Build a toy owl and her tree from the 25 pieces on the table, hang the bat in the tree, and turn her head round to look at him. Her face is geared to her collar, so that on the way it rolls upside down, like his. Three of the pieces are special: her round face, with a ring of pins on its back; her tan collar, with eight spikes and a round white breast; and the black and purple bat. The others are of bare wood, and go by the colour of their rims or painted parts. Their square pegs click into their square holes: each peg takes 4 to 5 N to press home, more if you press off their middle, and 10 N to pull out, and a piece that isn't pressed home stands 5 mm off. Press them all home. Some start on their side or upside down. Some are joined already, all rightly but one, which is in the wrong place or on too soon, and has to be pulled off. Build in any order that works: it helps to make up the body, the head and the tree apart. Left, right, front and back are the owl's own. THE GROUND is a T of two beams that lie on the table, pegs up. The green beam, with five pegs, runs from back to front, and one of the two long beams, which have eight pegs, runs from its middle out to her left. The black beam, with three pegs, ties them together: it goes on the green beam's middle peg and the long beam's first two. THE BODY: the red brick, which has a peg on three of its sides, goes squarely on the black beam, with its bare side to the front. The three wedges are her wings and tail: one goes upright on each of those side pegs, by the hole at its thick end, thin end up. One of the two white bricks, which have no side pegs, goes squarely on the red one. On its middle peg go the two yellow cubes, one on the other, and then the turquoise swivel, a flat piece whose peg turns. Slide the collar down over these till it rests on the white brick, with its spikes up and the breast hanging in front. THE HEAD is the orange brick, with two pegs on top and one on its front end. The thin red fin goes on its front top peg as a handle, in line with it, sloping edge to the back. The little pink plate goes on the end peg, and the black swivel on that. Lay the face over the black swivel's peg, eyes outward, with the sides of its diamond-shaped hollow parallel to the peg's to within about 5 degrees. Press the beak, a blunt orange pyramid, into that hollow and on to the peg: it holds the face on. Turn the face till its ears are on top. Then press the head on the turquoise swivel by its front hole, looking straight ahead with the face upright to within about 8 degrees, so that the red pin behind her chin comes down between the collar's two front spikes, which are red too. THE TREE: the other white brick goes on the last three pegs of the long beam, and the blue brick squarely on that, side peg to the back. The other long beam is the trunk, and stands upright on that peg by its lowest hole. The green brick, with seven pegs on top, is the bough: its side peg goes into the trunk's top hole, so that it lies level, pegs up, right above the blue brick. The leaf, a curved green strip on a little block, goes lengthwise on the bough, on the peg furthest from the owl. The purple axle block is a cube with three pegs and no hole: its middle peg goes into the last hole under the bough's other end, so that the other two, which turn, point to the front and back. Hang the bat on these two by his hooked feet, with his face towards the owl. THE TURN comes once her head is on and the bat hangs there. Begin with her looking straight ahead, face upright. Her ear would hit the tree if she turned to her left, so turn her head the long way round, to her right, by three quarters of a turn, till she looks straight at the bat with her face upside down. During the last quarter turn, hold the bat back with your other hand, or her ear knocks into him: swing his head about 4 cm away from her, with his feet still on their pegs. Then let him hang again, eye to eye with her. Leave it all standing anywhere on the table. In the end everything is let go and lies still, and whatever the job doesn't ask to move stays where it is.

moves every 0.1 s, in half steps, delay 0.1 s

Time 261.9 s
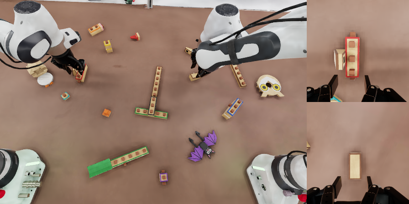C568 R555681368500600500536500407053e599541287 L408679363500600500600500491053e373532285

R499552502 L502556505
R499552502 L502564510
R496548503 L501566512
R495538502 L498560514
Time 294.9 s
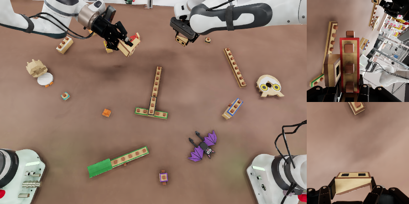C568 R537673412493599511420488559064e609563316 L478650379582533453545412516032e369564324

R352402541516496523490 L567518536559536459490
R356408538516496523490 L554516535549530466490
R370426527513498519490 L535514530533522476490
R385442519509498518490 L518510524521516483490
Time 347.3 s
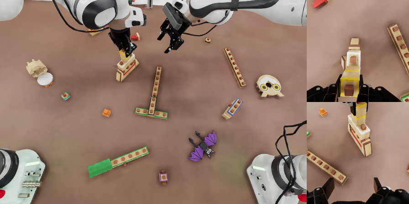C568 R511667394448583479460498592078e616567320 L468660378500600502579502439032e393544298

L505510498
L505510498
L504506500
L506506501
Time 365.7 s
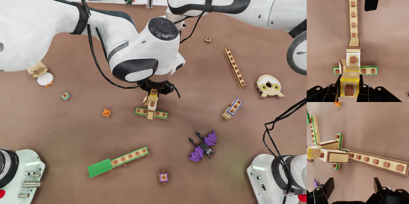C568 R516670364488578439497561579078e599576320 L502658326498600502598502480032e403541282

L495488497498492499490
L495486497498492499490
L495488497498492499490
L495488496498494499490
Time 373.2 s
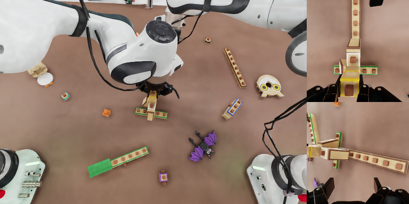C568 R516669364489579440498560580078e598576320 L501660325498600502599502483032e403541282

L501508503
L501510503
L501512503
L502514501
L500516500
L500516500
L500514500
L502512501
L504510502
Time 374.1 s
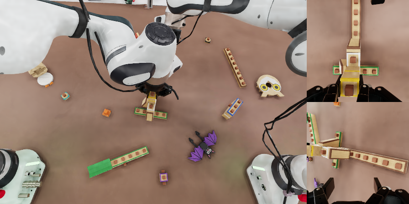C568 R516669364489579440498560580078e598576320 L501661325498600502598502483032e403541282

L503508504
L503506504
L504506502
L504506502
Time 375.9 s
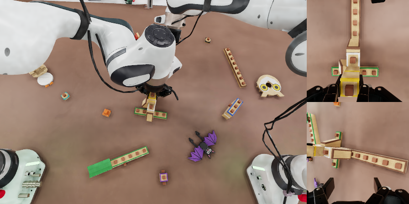C568 R516669364489579440498560580078e598576320 L501663325499600502599502483032e403541282

L485556491495500506490
L483560490495500506490
L484566488494500508490
L482570487494500508490
L480574486494500508490
L480576486492500507490
L480580486491500509490
L478580485491500509490
L478582485491500509490
L478582485491500509490
L478582485491500509490
L478582485491500509490
L478582485491500509490
L478582485491500509490
L478582485491500509490
L478582485491500509490
L478582485491500509490
L485558491495500506490
L492534494496500503490
L496518498499500502490
L499500502
L499502502500500500515
L499502502500500500515
L499502502500500500515
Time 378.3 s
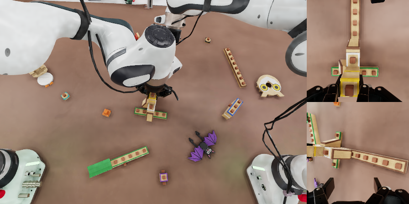C568 R516669364489579440498560580078e598576320 L501663325499600502599501483035e403541283

L499500502500500500508
L498496499
L498492499
L498490499
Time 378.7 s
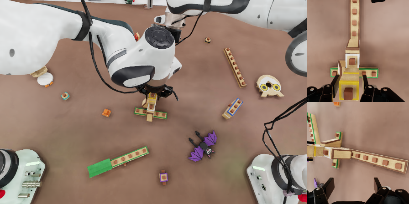C568 R516669364489579440498560580078e598576320 L501664326499600502599501483046e404542283

L498490499
L498490499
L498490499
L496492498
L495486497
L495482496
L494470495
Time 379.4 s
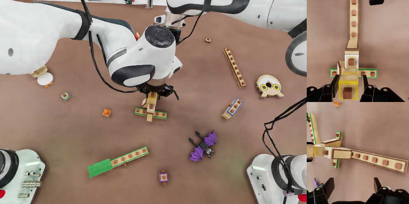C568 R516669364489579440498560580078e598576320 L502663326500600503599501483046e404541283

L494458495
L494442493
L494432493
L478424494495504502500
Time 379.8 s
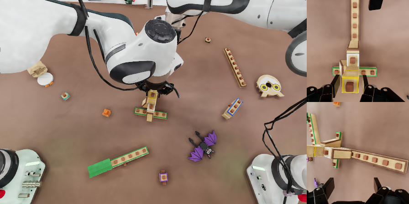C568 R516669364489579440498560580078e598576320 L501657326499600504599502483046e402540281

L461422497492506503500
L427428501489512506500
L402436502484518506500
L373462502480524506507
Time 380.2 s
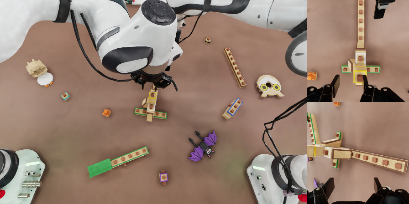C568 R516669364489579440498560580078e598576320 L496646329496600504598505481046e397536278

L354486500479526508507
L342520498477528507506
L340544497477528507500
L340560497476528504500
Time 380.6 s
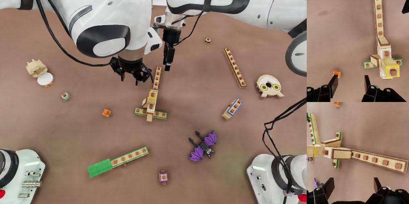C568 R516669364489579440498560580078e598576320 L476643333489599499594510469053e388532274

L342568497476528504500
L348568499475528501500
L353566502477526498500
L355566502478526496500
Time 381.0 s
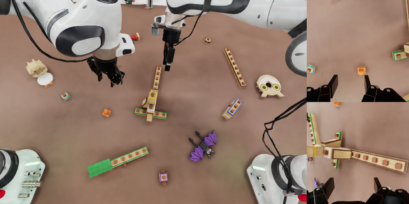C568 R516669364489579440498560580078e598576320 L451653336481598491588513455053e383530273

L356564505478526496500
L355564507478526496500
L356564510479526497500
L354564513481528498500
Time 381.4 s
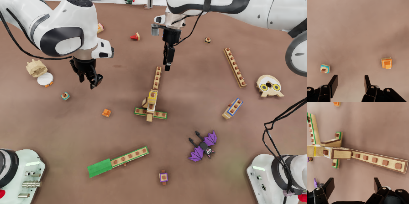C568 R516669364489579440498560580078e598576320 L428663339477596482582509444053e380530275

L353568517483530499500
L367570515483528499500
L383574513483524499500
L416574509487520499500
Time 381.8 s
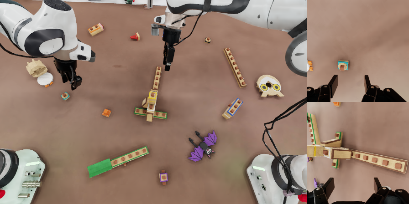C568 R516669364489579440498560580078e598576320 L405670341474594477575505434053e377530278

L442572506490516498500
L471560502493512497500
L487548500495508497500
L496534500497506496500
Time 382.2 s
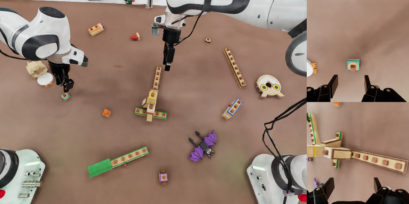C568 R516669364489579440498560580078e598576320 L396678342472592474571502430053e377532283

L497524501497506496500
L498518504500504496500
L498514504500504496500
L498514504500504496500
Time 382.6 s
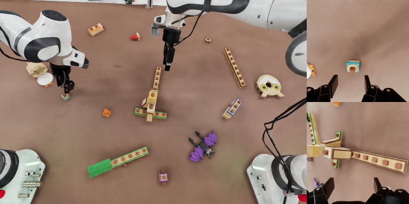C568 R516669364489579440498560580078e598576320 L396680342471592474571502429053e377533285

L497514501497504496500
L496514500497504496500
L496514500
L498512499
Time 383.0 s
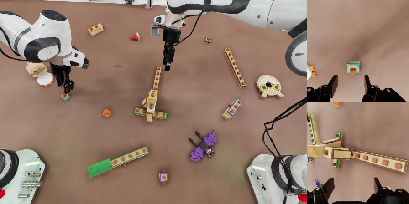C568 R516669364489579440498560580078e598576320 L396681342472592474570501429053e378533285

L500508500
hold
hold
L503496499
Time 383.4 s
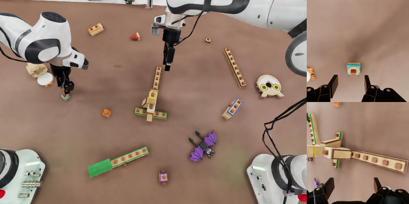C568 R516669364489579440498560580078e598576320 L395683342472592474569500428053e378533286

L504496500
L504496500
L504496500
L504496500
L503496499
L503496499
L503496499
L503496499
L503496499
L503496499
L502496496
L502498496
L502498496
L502498496
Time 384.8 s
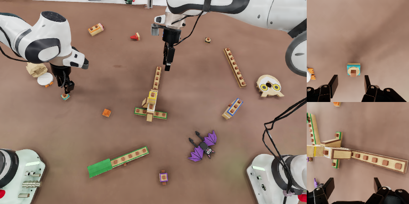C568 R516669364489579440498560580078e598576320 L395683342472592474570500428053e378533286

L496510494
L494524490500496500500
L489538486
L486550482
L484558483
L483562485
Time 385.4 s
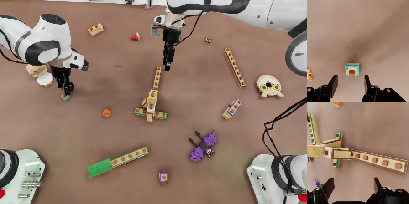C568 R516669364489579440498560580078e598576320 L395685340473593473570500428053e378534287

L485556491
L485550495
L486540498
L487532500
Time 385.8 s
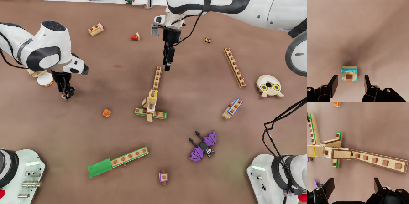C568 R516669364489579440498560580078e598576320 L394690338474593472570499429053e379535290

L488526501
L488522501
L490520502
L490520502
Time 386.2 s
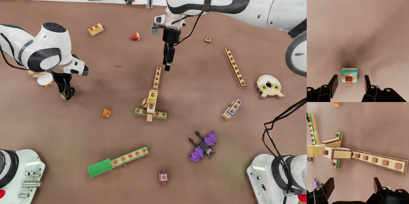C568 R516669364489579440498560580078e598576320 L394691338474593472570498429053e379536291

L488518501
L490514502
L492508503
L496502505
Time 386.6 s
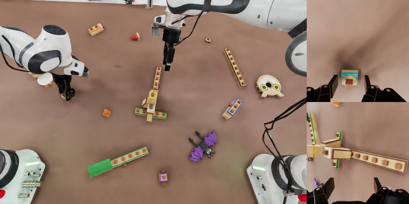C568 R516669364489579440498560580078e598576320 L393694338474593473571499430053e379536292

L498498504
L500496504
L501494503500500500460
L501494503500500500460
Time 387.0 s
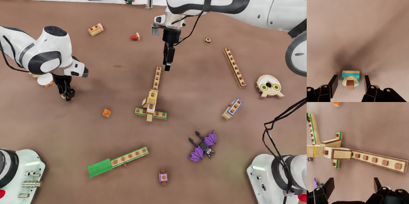C568 R516669364489579440498560580078e598576320 L392694338473592473571500430052e380537293

L501494503500500500460
L501496503500500500466
L501496503500500500469
L499496502500500500469
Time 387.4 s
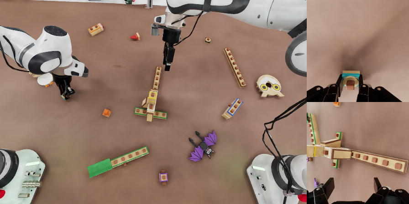C568 R516669364489579440498560580078e598576320 L392694338473593473571500430031e380537293

L500496500500500500469
hold
L499496497
L499496497
L499496497
L499496497
L499496497
L499496497
L499496497
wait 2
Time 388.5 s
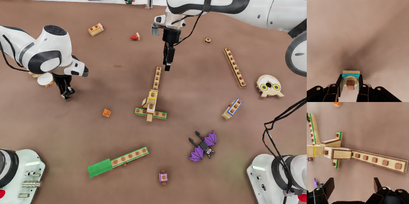C568 R516669364489579440498560580078e598576320 L392694339473593473571500430031e379536292

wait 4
L501498498
L501492498
L501480498
L501468498
L508454497501502498490
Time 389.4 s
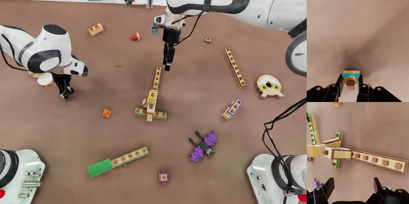C568 R516669364489579440498560580078e598576320 L392692339473592473571501430031e379536291

L517444497501504498490
L545438490500512496490
L571436485500518496490
L610436479499526493490
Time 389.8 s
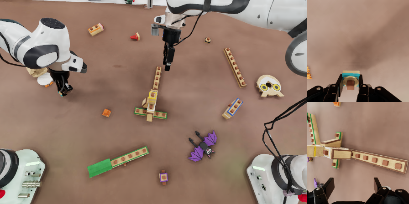C568 R516669364489579440498560580078e598576320 L393685339471592475570502428031e378533286

L640438475500532491490
L662438475498536490490
L670438476498538490490
L674440478495540491490
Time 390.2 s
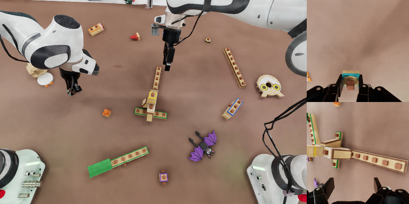C568 R516669364489579440498560580078e598576320 L410675336469593482557504418031e379531279

L674440478494540493490
L674442478493540492490
L674446478492540494490
L676450479491540496490
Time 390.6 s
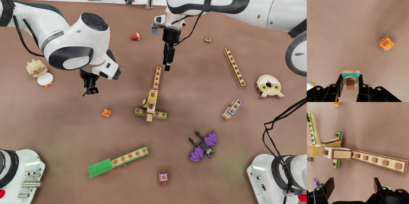C568 R516669364489579440498560580078e598576320 L433664333467594491539505408031e383531275

L678458480490540498490
L680462483489540499490
L682466489490542502490
L683468491491544505490
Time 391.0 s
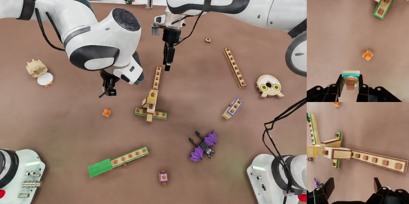C568 R516669364489579440498560580078e598576320 L456653329467594497521505402031e389532276

L683470491491544505490
L683472491491542505490
L681474492490542506490
L662490494490536506490
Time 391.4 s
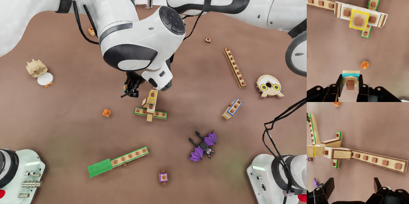C568 R516669364489579440498560580078e598576320 L478644326465593504501505400031e399538280

L644508495489532506490
L609534498489522504490
L579552502490516502490
L551556504490510502490
